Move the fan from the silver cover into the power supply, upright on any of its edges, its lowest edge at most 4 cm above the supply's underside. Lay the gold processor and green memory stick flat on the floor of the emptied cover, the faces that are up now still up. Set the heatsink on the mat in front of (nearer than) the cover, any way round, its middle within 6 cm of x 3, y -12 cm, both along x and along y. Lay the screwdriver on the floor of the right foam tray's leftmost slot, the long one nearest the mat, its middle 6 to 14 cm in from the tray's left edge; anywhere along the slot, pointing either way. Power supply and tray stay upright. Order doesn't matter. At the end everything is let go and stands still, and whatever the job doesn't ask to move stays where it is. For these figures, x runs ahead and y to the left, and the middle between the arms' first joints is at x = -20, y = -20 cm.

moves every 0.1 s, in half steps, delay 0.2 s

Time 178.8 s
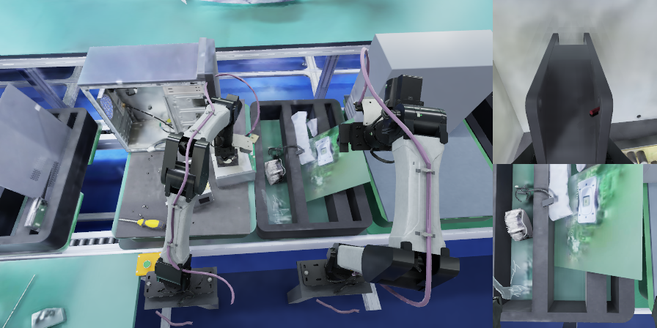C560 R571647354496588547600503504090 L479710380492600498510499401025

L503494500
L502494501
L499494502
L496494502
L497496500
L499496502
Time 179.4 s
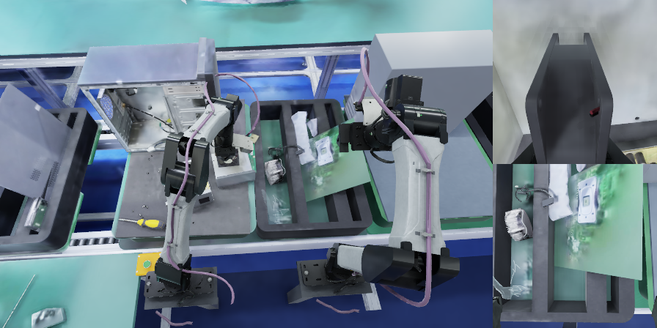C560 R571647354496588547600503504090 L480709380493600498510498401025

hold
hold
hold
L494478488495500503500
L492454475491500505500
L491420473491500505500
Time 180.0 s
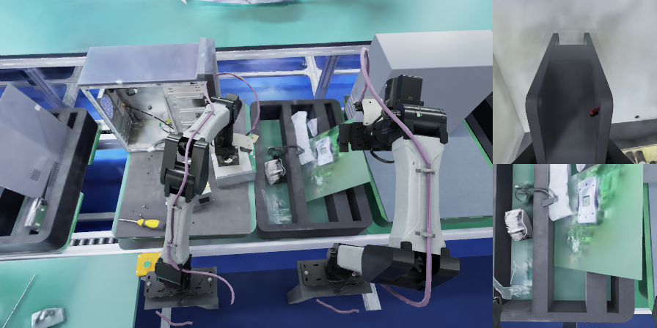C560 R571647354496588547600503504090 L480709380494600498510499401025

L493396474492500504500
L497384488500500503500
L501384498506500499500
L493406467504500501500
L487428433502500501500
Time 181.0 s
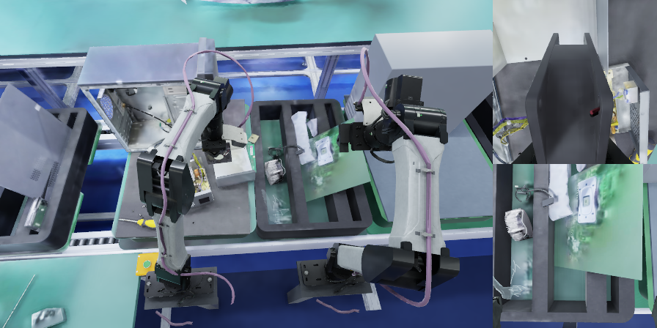C560 R571647354496588547600503504090 L472678363494600498514499401025

L384516446507478501500
L415538462506488502500
L442558474503494503500
L472570487499502502500
L487570497496504502500
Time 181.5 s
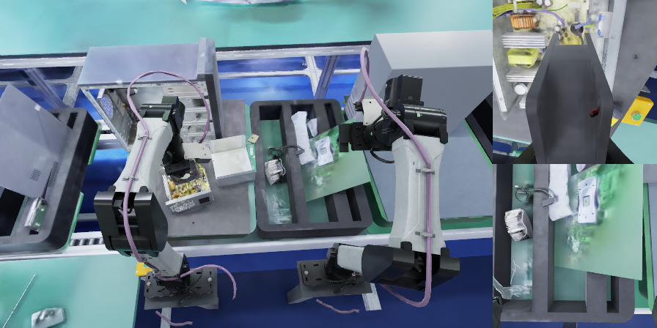C560 R571647354496588547600503504090 L449679346494600499535501406025

L492546509
L494530511
L494520511
L493518505
L493518502
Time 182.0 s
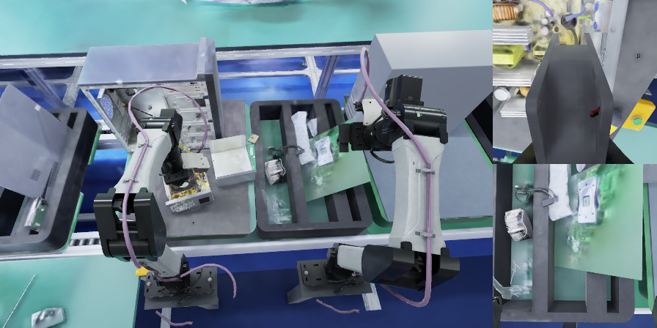C560 R571647354496588547600503504090 L447686345494600498535501406025

L494518501
L494516501
L496512502
L497510500
L498508499
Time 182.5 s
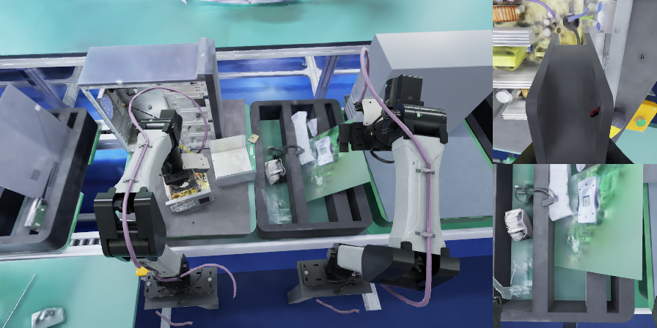C560 R571647354496588547600503504090 L447687345494600499533501406025

L498504499
hold
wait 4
L501518508503500500500
L500538516506500499500
L501560508
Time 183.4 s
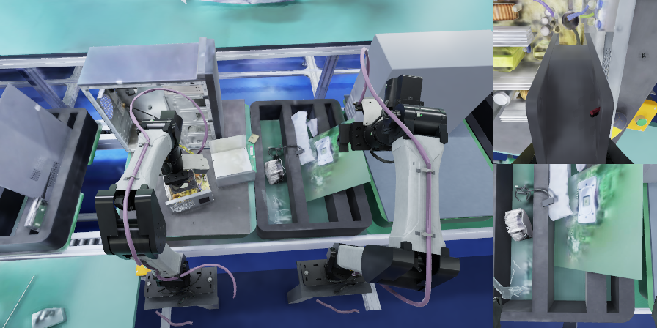C560 R571647354496588547600503504090 L447689345494600498533500406025

L500570503503500500500
L501556506
L500538513
L500526516506500499500
L501522508
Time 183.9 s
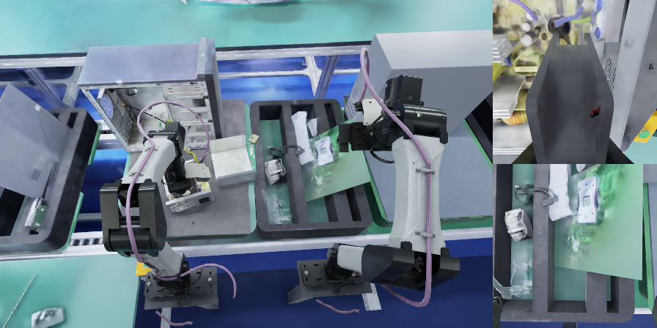C560 R571647354496588547600503504090 L447700344494600496533498406025

L500516503
L500510500
L499502504500500500515
L499500504500500500515
L500500503500500500510
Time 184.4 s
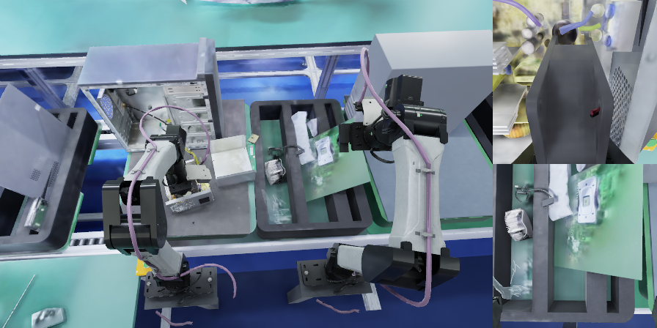C560 R571647354496588547600503504090 L447703344494600497533500406027

hold
hold
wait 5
R492514514501500498477 L500474490496500499500
R482526529504502498477 L500450477490500500500
R455562541498498499487 L507420482493502497500
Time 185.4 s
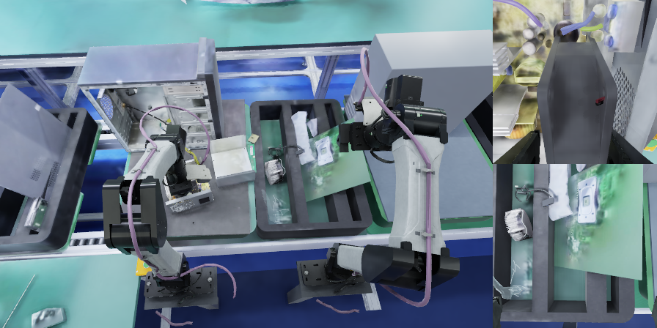C560 R571647354496588547600503504085 L447703345494600497533499406039

R436586551496496499500 L511402486495502493500
R424604557492496501500 L512390494506496477500
R422612563492498501500 L513386500513492462500
R420614564493500502500 L501388506523480442500
R419612563496500502500 L492388514532474428500
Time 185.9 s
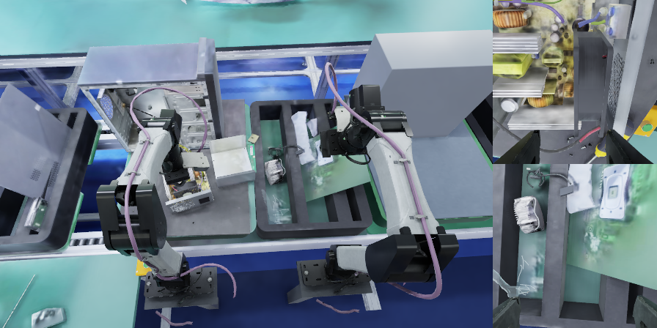C560 R559663359492592539599504511067 L446688348497600500534501406039

R419612563496500502500 L488388521538472420500
R416612563494498501500 L489382530543472417500
R416616561492498501500 L491386534545476421500
R417618556492496501500 L490394535543476424500
R424610550492496501500 L496424530533484437500
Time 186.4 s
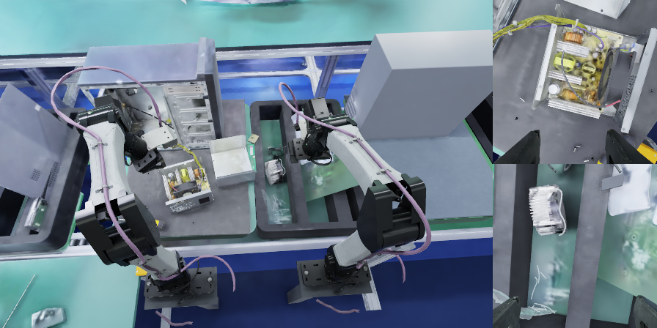C560 R542688367490596527598506517067 L436667354530592526556505418039

R430596546492496501500 L504444524526488449500
R443566542 L516462515518496465500
R453540539500500503500 L521472509512500476500
R470514527 L521478506508502483500
R481502521 L516484505506502487500
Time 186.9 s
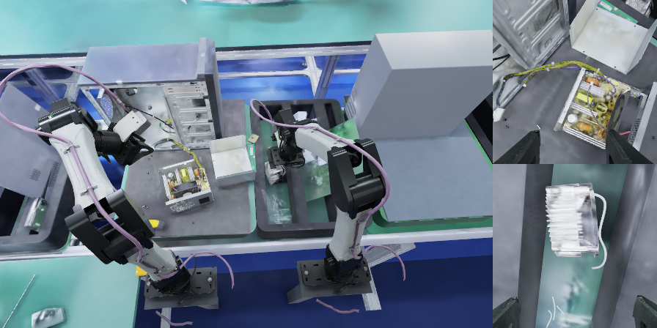C560 R529711373491598516598506520067 L431656358548575545567501426039

R488498511 L515488504504502488500
R489500507 L513490503504502488500
R491500505 L510492503505500491500
R491500505 L507494501502500494500
R495502503 L504498501
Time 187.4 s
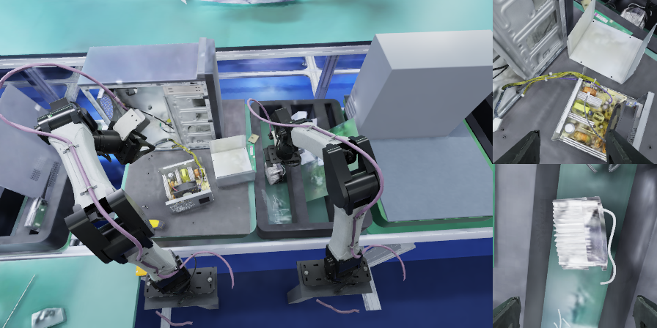C560 R527711376490598517598506520067 L433654359552571547567500425039

hold
hold
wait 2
R502518514507498495500
R502536527512496489500
R503554525512494489500
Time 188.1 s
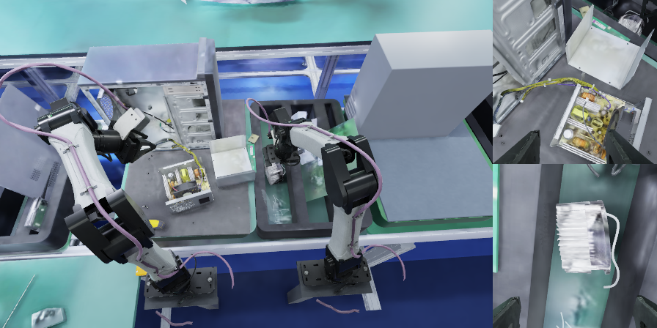C560 R526712376490598517598507520067 L433653359554570547566499425039

R506564518507494488500
R512564507506496489500
R513566500502496491500
R512558494501496493500
R511552496502496494500
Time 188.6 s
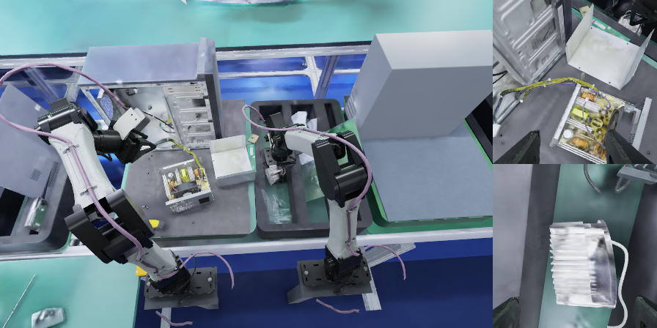C560 R525721380493598521598503521067 L433654359554570547566499425039

R511546493502496494500
R513544490501498493500
R513532490498498493500
R510524490498496493500
R509518489498496496493
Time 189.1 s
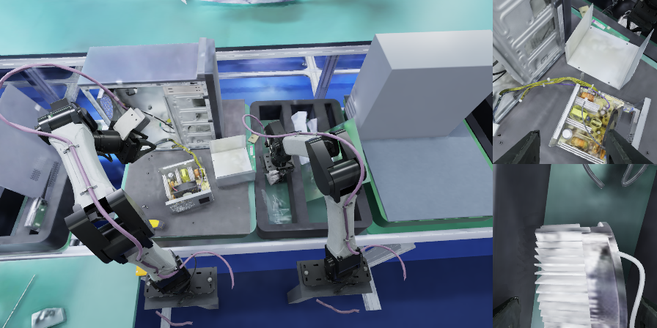C560 R526729380494598521598502521067 L434654359554570547567499425039

R507514488498496496493
R507512488498496496486
R510512485497496495486
R508512486497498495486
R508512486495498496486
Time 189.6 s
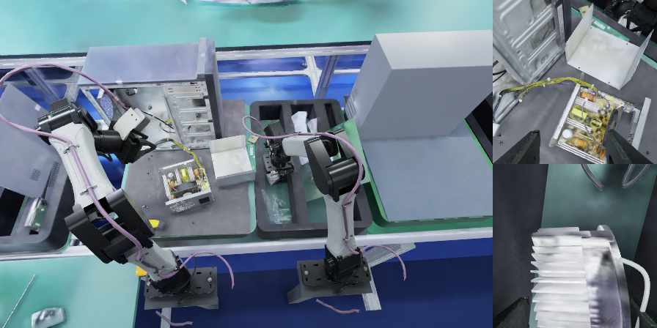C560 R526731381494597522598501521056 L433654359554570547567499425039

R510510488495498496493
R510510488497500497493
R510510488497500497493
R510510488
R510510488495500496490
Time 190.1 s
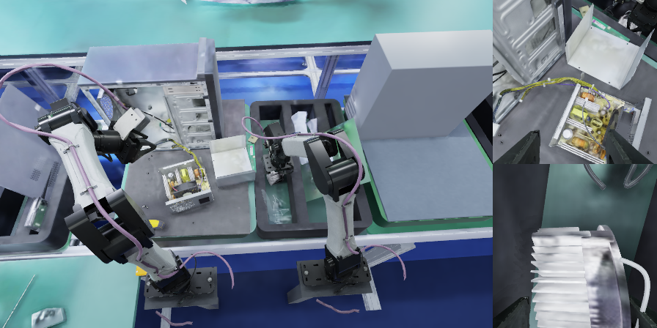C560 R526731380494597522597500522056 L433654359554570547567499425039

R510510488494500498490
R510510488494500498490
R510510488495500496490
R508510486495500496490
R510510488494500498490
R510510488494500498490
R510510488494500498490
R507510488494500498490
R507510488494500498490
R508510486494500498490
R510492485491500495490
R508474481489500494490
R508452481487500494490
R508432483487502494490
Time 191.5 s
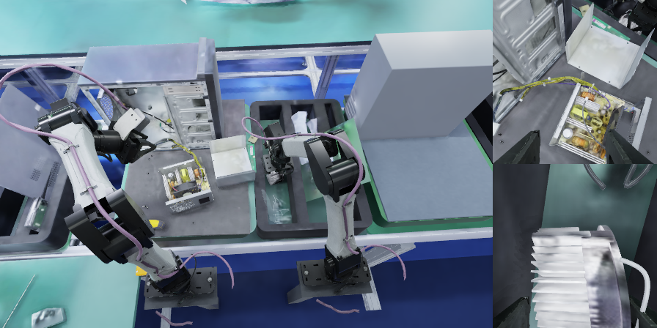C560 R526731380494597522597500523055 L433654359554570547567499426039

R505394491491502495490
R499360504
R489322530515502504490
R483302543524504509490
R478330498522504508490
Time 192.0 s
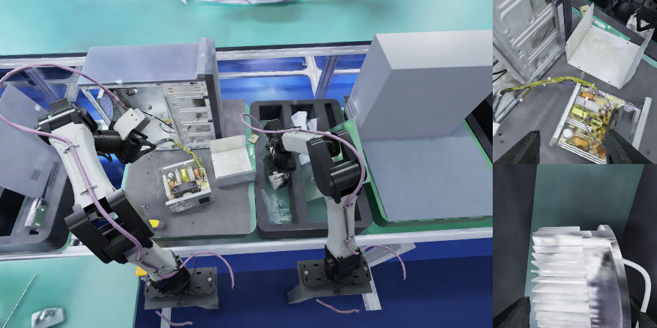C560 R528726374500600509597498523055 L433654359554570547567499426039

R478364444518506507490
R478410380510506503490
R479442347504508501490
R470456353506510502490
R457458371509512505490
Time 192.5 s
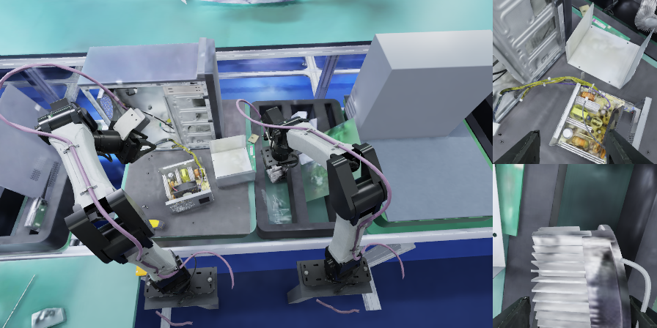C560 R524703365497599517597499525055 L433654359554570547567499426039

R433456411514514508490
R416458438514516508490
R401462467514516508490
R393464483512518507490
R382464497514516508490
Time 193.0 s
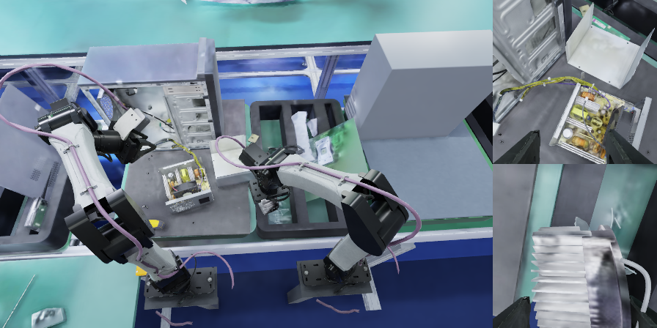C560 R513702338499599515596497529055 L433654359554570547567499426039

R376462501512516510490
R392468503514514511490
R408472506513514513490
R447486509511512509490
R469494513509512508490
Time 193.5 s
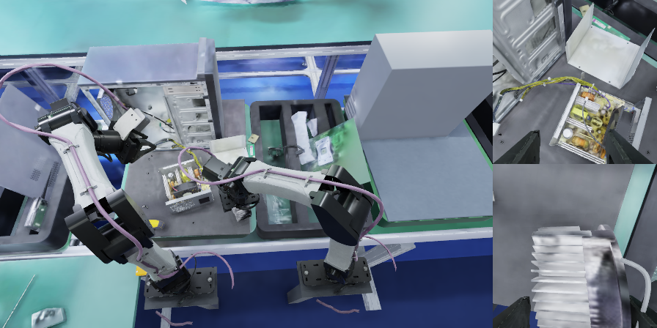C560 R491702333498599516596497528055 L433654359554570547567499426039

R478496518510510510490
R479502519510508510490
R481508518509508508490
R483516517509508508490
R483516517509508508490
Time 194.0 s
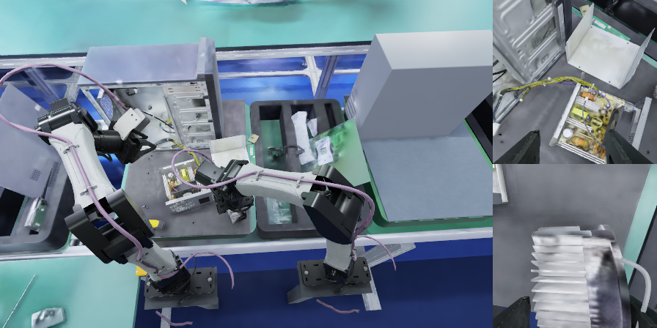C560 R489703332499599517597497526055 L433654359554570547567499426039

R483514517508508506490
R483514517508508506490
R482514516508508506490
R482514516508508506519
R482514516508508506519
R482510516508508506514
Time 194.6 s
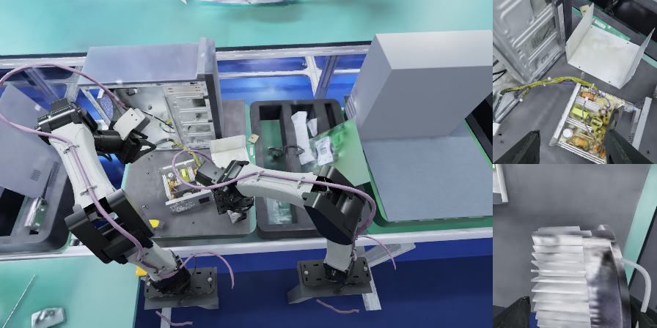C560 R489704332498598517597497526057 L433654359554570547567499426039

R486488514507506508500
R490476510505504507500
R496478505
R497478503
R499480502
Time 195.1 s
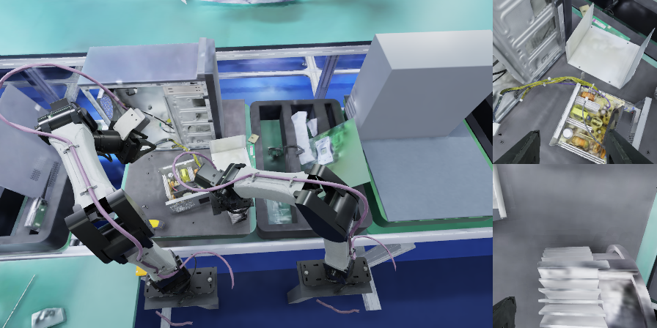C560 R487708334497598520597498522073 L433654359554570547567499426039

R500482500
R500486500
R500492500
hold
hold
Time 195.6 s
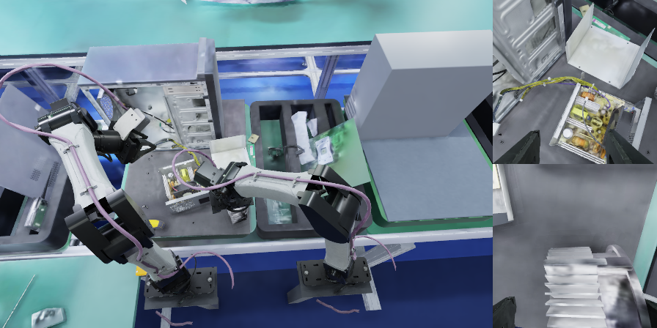C560 R487706335496598521598499522073 L433654359554570547567499426039

hold
hold
R511478493497498495511
R520454488495498491511
R507420495498494496506
R496400502500490503500
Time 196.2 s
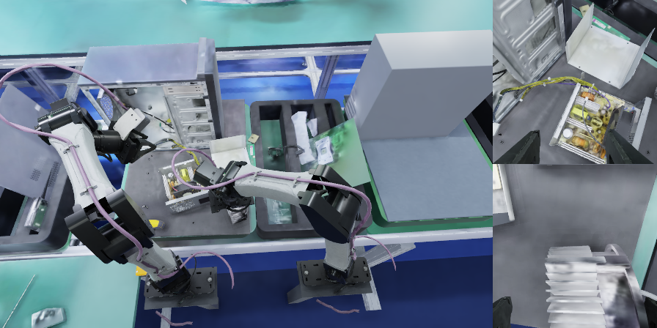C560 R487704335497598520598499522080 L433654359554570547567499426039

R499398533508474509500
R509406559511458512500
R536436598514446511493
R548458628517438511493
R549482644517434511486
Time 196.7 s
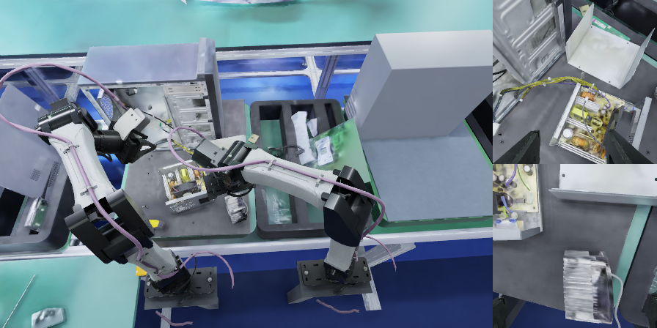C560 R486684341488596525595503532082 L433654359554570547567499426039

R538494648519430515486
R524498652522426518486
R515506658523426519489
R515524666525428517493
R517536670529430518500
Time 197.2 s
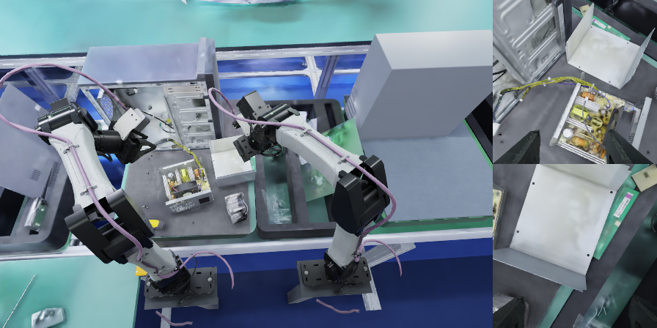C560 R502678371475592530582504557060 L433654359554570547567499426039

R514574649526442516500
R508610624520452513500
R499638584511462509500
R491648562507468508500
R489618542505476509500
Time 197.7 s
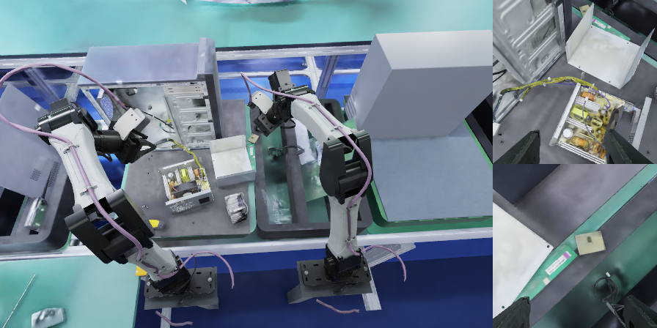C560 R512690401462587531564500577055 L433654359554570547567499426039

R491594531505482509500
R493562518502488510500
R491542511502490510500
R489536501498492509500
R488536498497492507500
